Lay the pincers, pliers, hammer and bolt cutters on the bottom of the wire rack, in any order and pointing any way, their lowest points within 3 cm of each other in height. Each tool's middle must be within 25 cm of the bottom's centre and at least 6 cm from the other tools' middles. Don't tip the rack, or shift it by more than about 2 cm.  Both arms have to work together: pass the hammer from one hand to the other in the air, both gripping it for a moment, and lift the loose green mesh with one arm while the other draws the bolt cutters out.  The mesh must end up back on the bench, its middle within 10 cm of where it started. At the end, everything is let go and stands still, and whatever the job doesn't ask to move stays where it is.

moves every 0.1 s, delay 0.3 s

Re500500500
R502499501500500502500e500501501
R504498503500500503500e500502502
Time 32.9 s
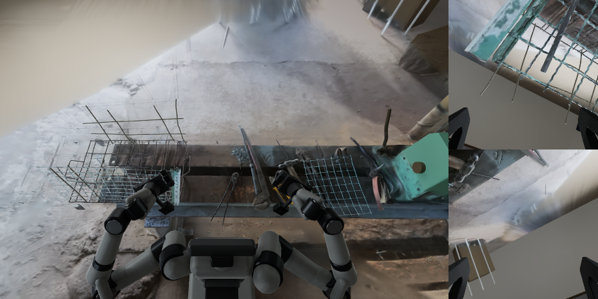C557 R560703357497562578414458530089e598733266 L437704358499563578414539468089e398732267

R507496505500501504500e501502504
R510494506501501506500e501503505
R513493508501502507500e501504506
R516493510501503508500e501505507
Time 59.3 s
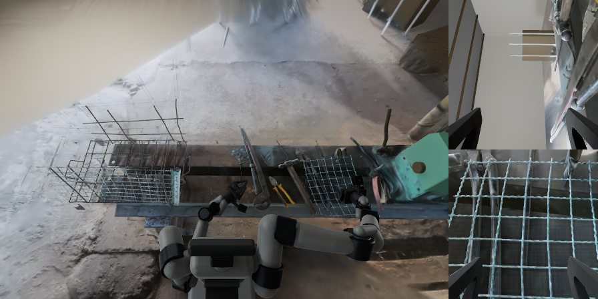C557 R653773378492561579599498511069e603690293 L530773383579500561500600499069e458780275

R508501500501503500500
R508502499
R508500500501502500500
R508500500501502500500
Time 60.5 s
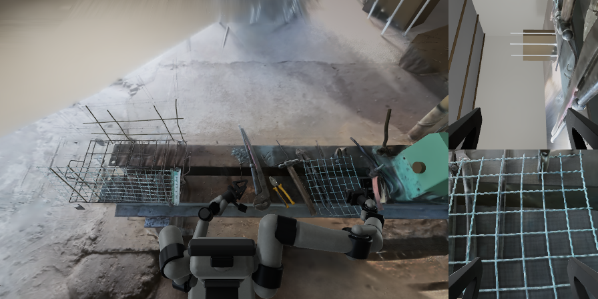C557 R662773376498560580600499503069e603693294 L530773383579500561500600500069e458780275

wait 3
R499503502499500500500
R498507503497500500500
R495516505493499500500
R493523506489498499500
R489529507487496498500
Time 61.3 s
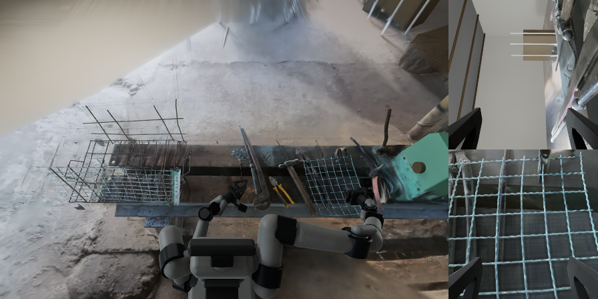C557 R662774377498559580600500503069e603694295 L530773383579500561500600500069e458780275

R489530509487496497500
R490529509487496497500
R490528510488496498500
R493525510491497498500
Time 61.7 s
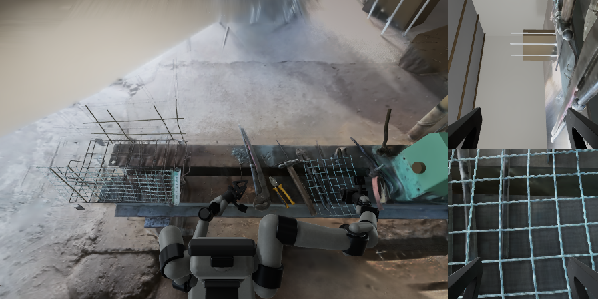C557 R659783380497569572600501503069e603698298 L530773383579500561500600500069e458780275

R495524510493497498500
R496522510495497498500
R497521510497498498500
R497518507497498498500
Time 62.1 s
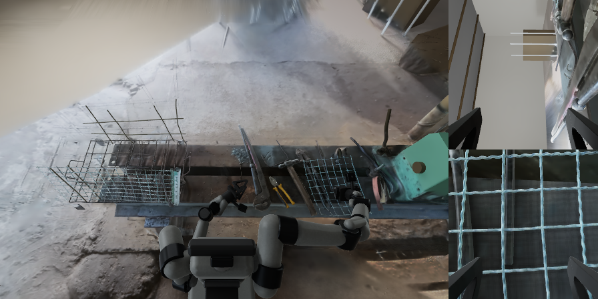C557 R656793384496578563600501505069e603705304 L530773383579500561500600500069e458780275

R497517503497498498500
R499510500497498498500
R501505497497498498500
R502502497498498498460
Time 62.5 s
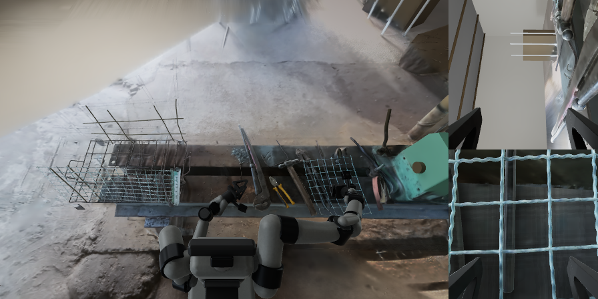C557 R655799389496578562600501506069e601712309 L530773383579500561500600500069e458780275

R503502496498498498460
R502502496497498498460
R500503497497498498460
R501503497498499498460
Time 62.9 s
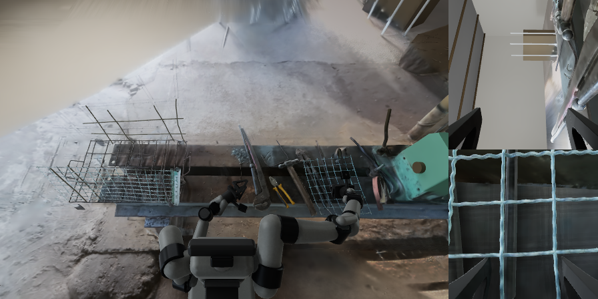C557 R655800390495579562600501506049e600713310 L530773383579500561500600500069e458780275

R501502497499499498460
R500499497
R500496495
R500489493
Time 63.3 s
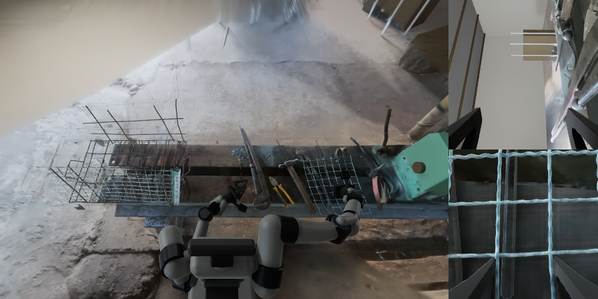C557 R655800390496579561600501507044e600713310 L530773383579500561500600500069e458780275

R501481493
R501469495502503501490
R501459499503503501490
R500452504505503501490
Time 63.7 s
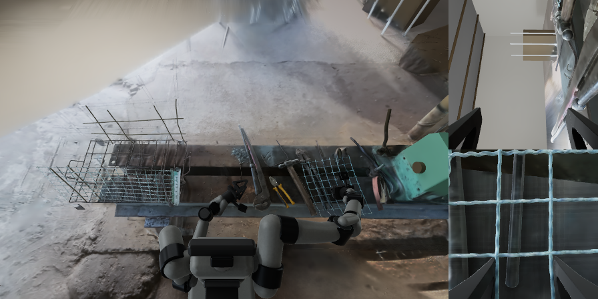C557 R654800387495581558599499510044e601710308 L530773383579500561500600500069e458780275

R499451505505503501490
R497457503504503501490
R496461503504503501490
R497466504504503502490
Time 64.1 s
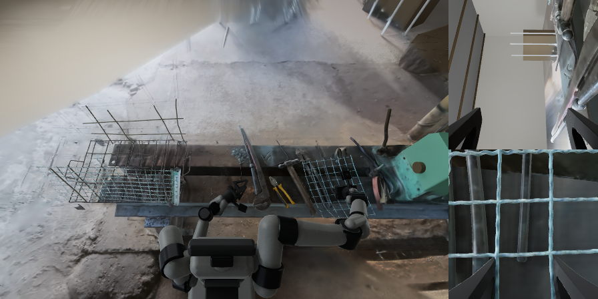C557 R652790384495582556599499510044e603700302 L530773383579500561500600500069e458780275

R498471504504503502490
R499479505504502502490
R500485506504502502490
R499490505503502502490
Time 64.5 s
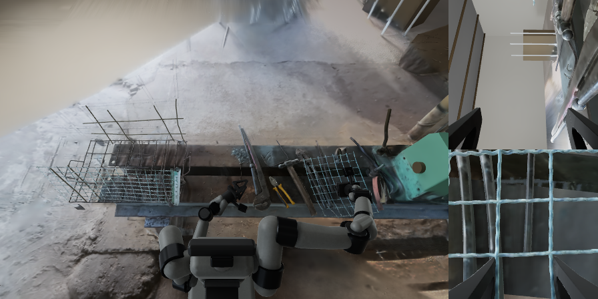C557 R651779383496582557600498509044e602693298 L530773383579500561500600500069e458780275

R500491505503502502490
R499491505503502502490
R499491505503502502490
R500492504503502502490
R501495502
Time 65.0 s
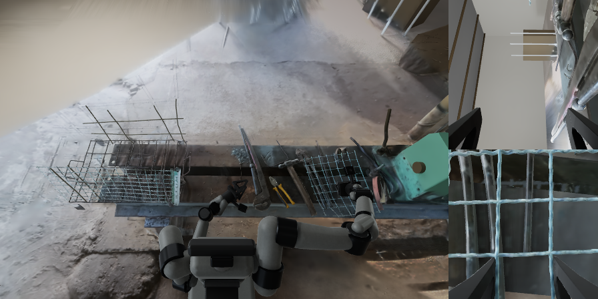C557 R650777383496582557600498509044e602691297 L530773383579500561500600500069e458780275

R500497501
R500498502
R500499502
hold
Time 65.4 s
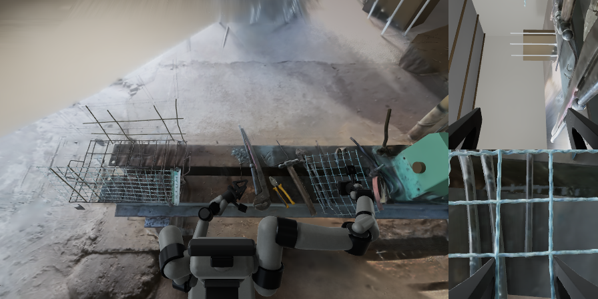C557 R650776383496581559600500507044e602690297 L530773383579500561500600500069e458780275

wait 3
R496500502
R492500502500499500490
R482500504500497500490
R478501503499496500490
R473500505500496500490
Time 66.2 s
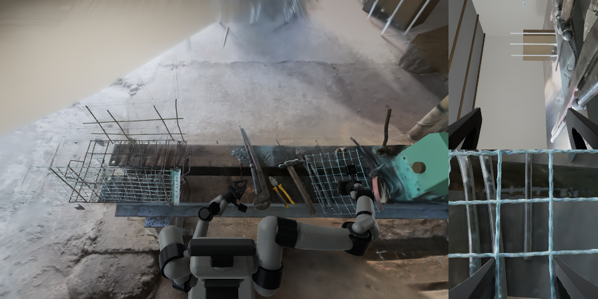C557 R650775384496580560600499507044e602690297 L530773383579500561500600500069e458780275

R470500505500496500490
R467500505499495500490
R468500505499495500490
R469500505499495499490
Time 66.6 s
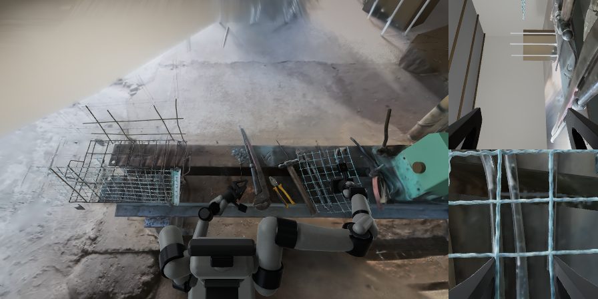C557 R640775387493580560599500513044e602689296 L530773383579500561500600500069e458780275

R470502504499495499490
R468502504499495499490
R467503505499495499490
R466502506499494499490
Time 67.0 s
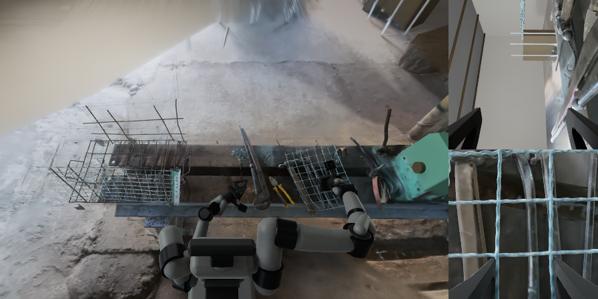C557 R626775390488580559598500519044e601687295 L530773383579500561500600500069e458780275

R465503506499494499490
R464504506499493499490
R465504506499493499490
R466504506499494498490
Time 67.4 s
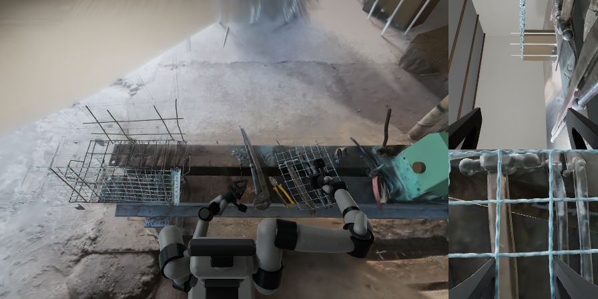C557 R613775393485580559597500524044e601687295 L530773383579500561500600500069e458780275

R466503506499493498490
R465503507499493498490
R466504506500493497490
R465504506500493498490
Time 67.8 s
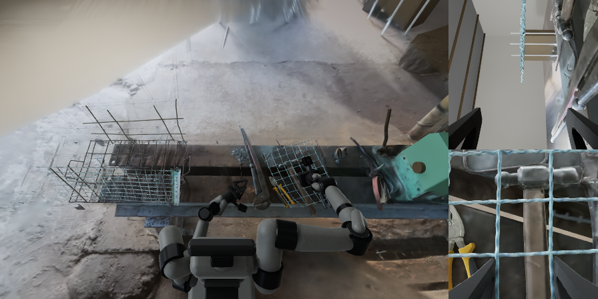C557 R599775396481580557595501530044e601688297 L530773383579500561500600500069e458780275

R465504506499492498490
R466503507500492497490
R465502508501492497490 Le495500501
R466502504500493497490 Le494500501
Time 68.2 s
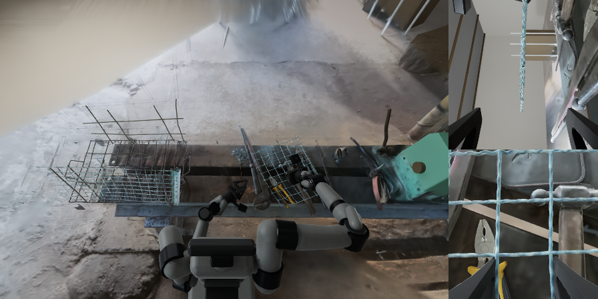C557 R585776399476580556593502537044e601690300 L530773383579500561500600500069e458780276

R467502500500494497490
R469501493501495497490
R472503488500496498490
R482503490
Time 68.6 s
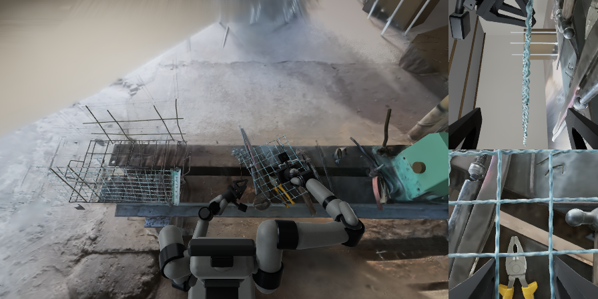C557 R572776402473580554590502543044e600692304 L530772383579500562500600500069e457780276

R488502490
R487501489
R485501488
R491502491
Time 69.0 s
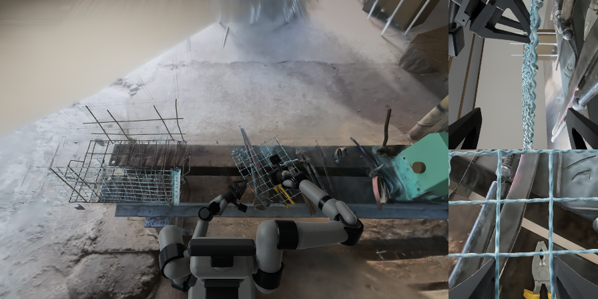C557 R563777399473580553589500546044e600693305 L530773383579500561500600500069e457780276

R495501494
R494500495
R493501493e497495500
R493501493e497495500
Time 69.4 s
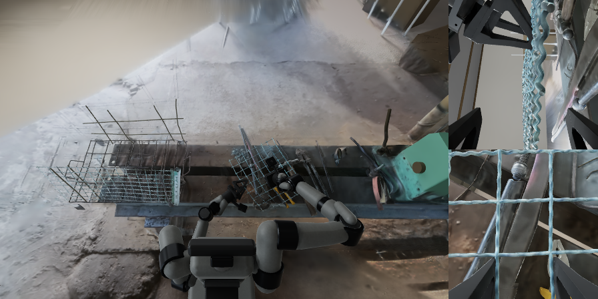C557 R558777395472580553588500547044e600692304 L530773383579500561500600500069e457780276

R494499496
R494498499
R494500498 L500500500500500500460
R495501497 L500500500500500500460
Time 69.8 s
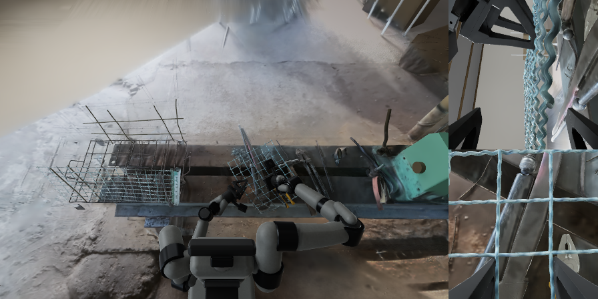C557 R556777393473581552589500546044e599691304 L530773383579500561500600500069e457780276

R496501498 L500500500500500500460
R496501498 L500499500500500500465
R496502498 L500499500500500500481
R497503497 L500496500
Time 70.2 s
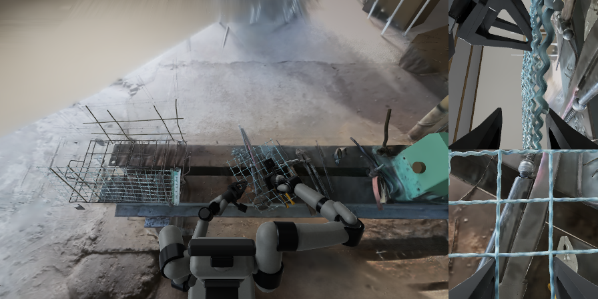C557 R556777393473580553589499546044e599691304 L530773383579500561500600500027e457780276

R497503497 L500496500
R497502498 L500497499
R498502498 L500498499
R498502499 L501498499
R498501499 L501498499
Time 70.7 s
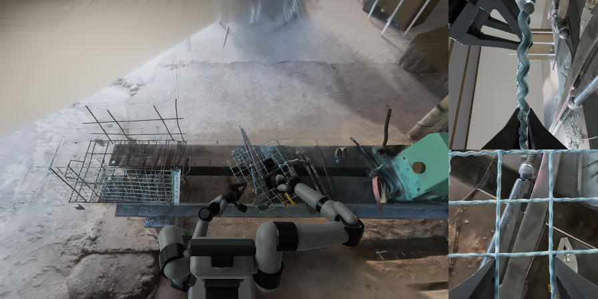C557 R556776393473580554589499546044e599691304 L530774383579501562499600499005e457780276

R498501499
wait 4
R499501499500500499518
R499501499500500500518
R499502499500499500517
R502501500
R502500500
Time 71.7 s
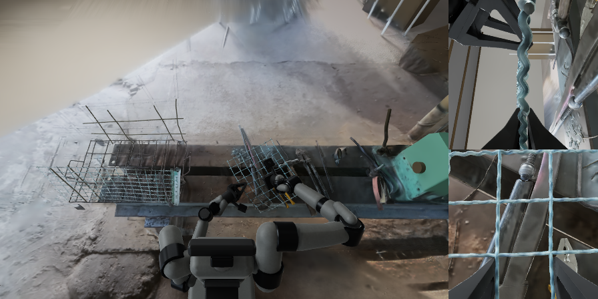C557 R555776393473580554589499546051e599691304 L530774383579501562499600499005e457780276

R502500501
R502500501
R503497498
R504493496
R508485490
R512477487
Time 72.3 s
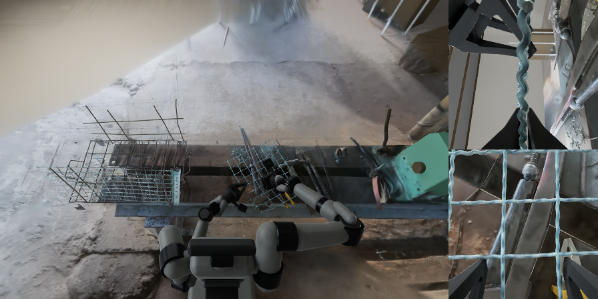C557 R554776393472580553588500547061e599690303 L530773383579501562499600499005e457780276

R520476487501502499513 L499501501
R524479488501504500513
R530486491501505501507 L499501501
R532490496502506501500 L499500501
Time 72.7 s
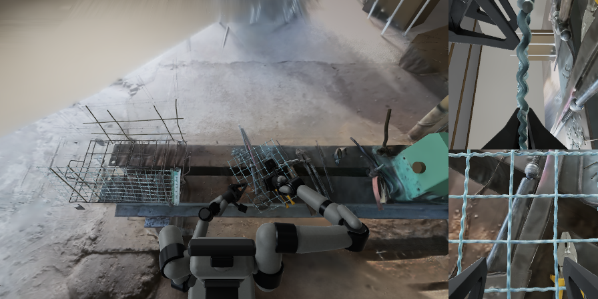C557 R556770389472579554588499548064e599686298 L530773383579501561499600499005e457780276

R536495499503507501500
R539497500503507501500
R541498500503507500500
R540500500503506500500
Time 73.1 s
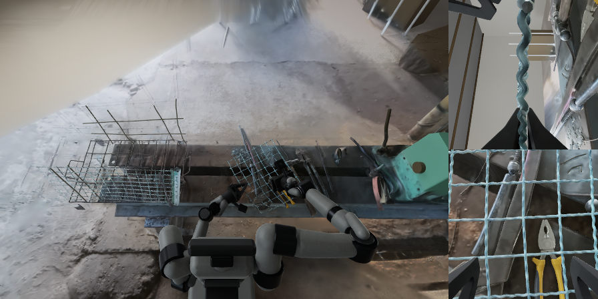C557 R566765386473577558590499543073e599681290 L530774383579501561499600499005e457780276

R540500499503506501500
R541500499503507500500
R540500499503507500500
R538500499503506501500
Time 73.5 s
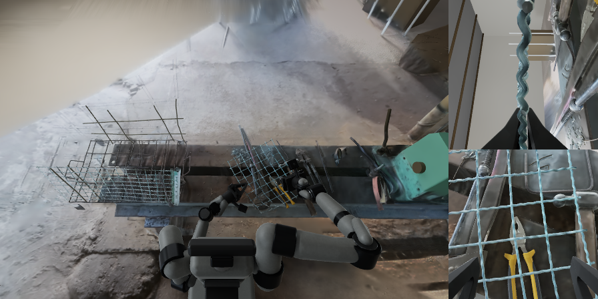C557 R580763387476573564593500536073e599678286 L530774383579501561499600499005e457780276

R539500499503506501500
R540500499503507501500
R538503500503506502500
R536506501503505502500
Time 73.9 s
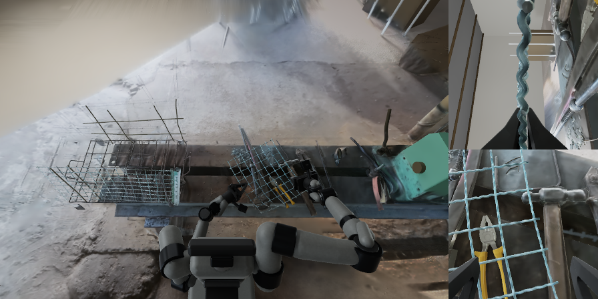C557 R594763388480569569595498530073e598678284 L530774383579501561499600499005e457780276

R534511502503504502500
R532512504504503502500
R530516504504502502500
R530516504504501503500
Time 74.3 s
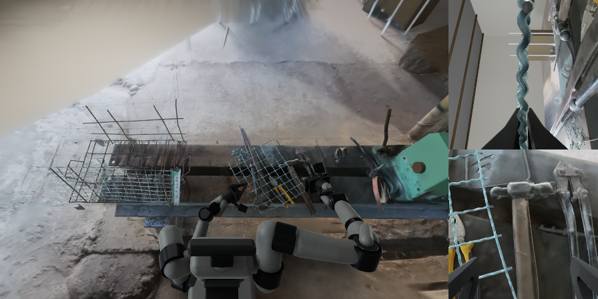C557 R609765388483566573597498525073e599679285 L530774383579501561499600499005e457780276

R530516504504501503500
R527514504504502502500
R518511503502502502500
R514508504502502502500
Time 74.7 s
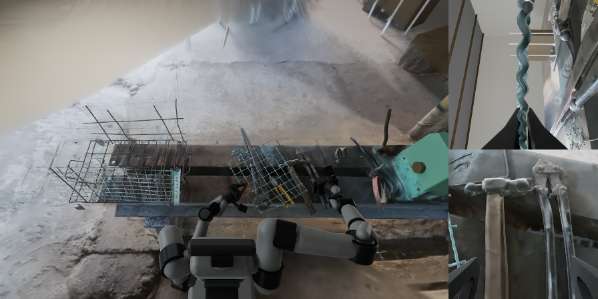C557 R621770389482561577597498525073e601684290 L530774383579501561499600499005e457780276

R515505505503502501500
R516505503502502501500
R513505502
R509502503502502501500
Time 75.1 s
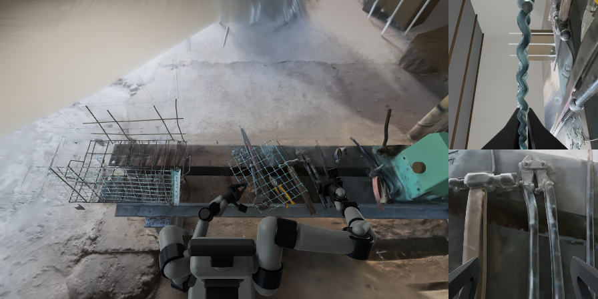C557 R628775390481558579597498524073e602689293 L530773383579501561500600499005e457780276

R508500503503502501500
R509501502502502502500
R511502502
R510501503
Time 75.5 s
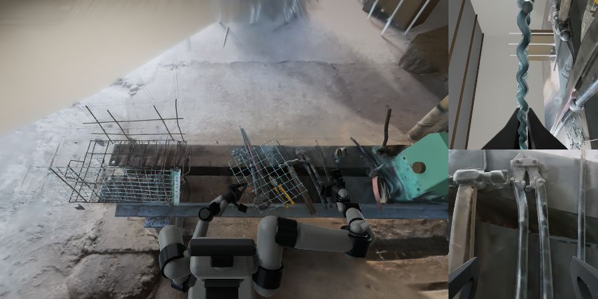C557 R631777390481557580597498524073e602692295 L530773383579501561500600499005e457780276

R508501503
R506499503
R504498502
R503497502
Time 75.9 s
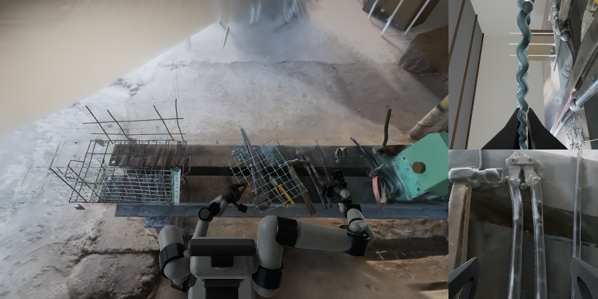C557 R634778390481557580597499524073e602694296 L530773383579501561500600499005e457780276

R504497502
R504497502
R504497502
R503498501
hold
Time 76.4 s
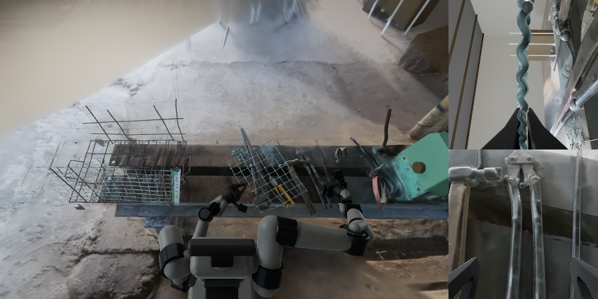C557 R634779390481556580597499524073e602695297 L530773383579501561500600499005e457780276

hold
hold
hold
hold
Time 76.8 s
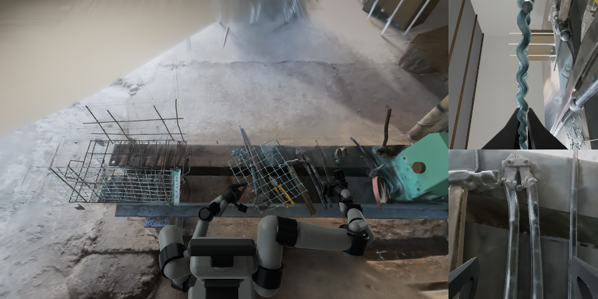C557 R635778391481556581597499523073e602695297 L530773383579501561500600499005e457780276

R500504500
R500507498499500499500
R500516496496500499500
R500523494493500498500
R500530491491500497500
R499532491491498496500
R500532491492498496500
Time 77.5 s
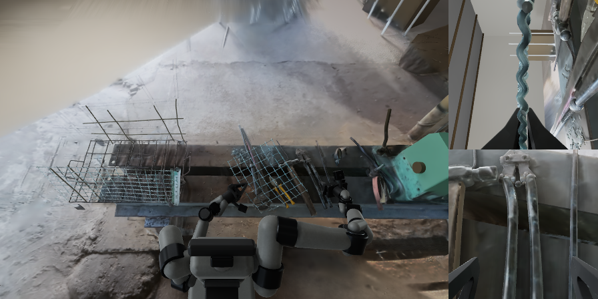C557 R636781390482557580598500521073e602696298 L530773383579501561500600499005e457780276

R500530492493498497500
R499528494494498497500
R498526496496497497500
R497521497498497498500
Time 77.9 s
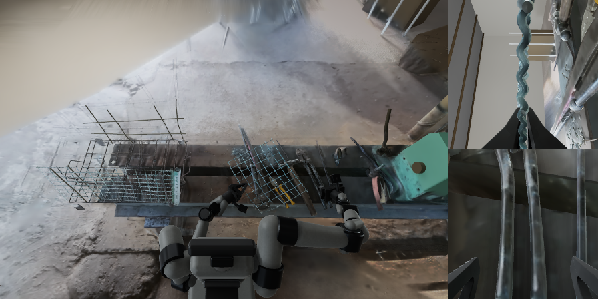C557 R636792388484565575598501520073e602701300 L530773383579501561500600499005e457780276

R497517496498497498500
R498510497498497498460
R498504499499497498460
R499502499499498497460
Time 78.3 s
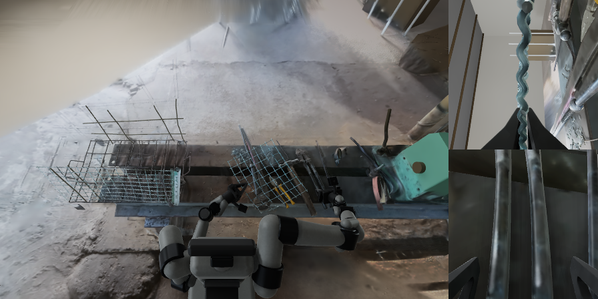C557 R637800387485567572598501519073e602706303 L530773383579501561500600499005e457780276

R500501498499498497460
R500501498499498497460
R500501498499498497460
R500498498500498498490
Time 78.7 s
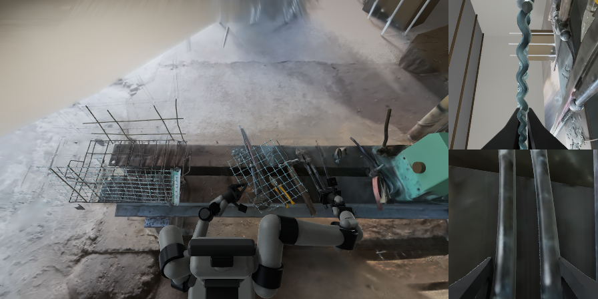C557 R636802387484567572598502520051e602707303 L530773383579501561500600499005e457780276

R499495499
R498485499504498500490
R499477499506499501490
R501465502509499502490
